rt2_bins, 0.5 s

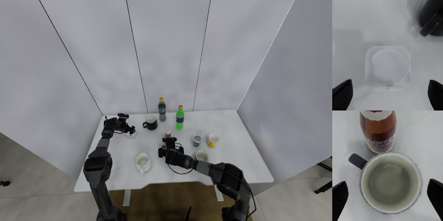R 328 1 96, 56 -1 -83, 0 -100 1, 99. L 505 298 106, 43 -16 -89, -32 -95 2, 91. Camera -77 25 891, 69 -1 -72, -4 -100 -3

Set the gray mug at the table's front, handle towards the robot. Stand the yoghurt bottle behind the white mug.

0 132 127 115 128 128 128 1 137 124 117 128 128 128 25
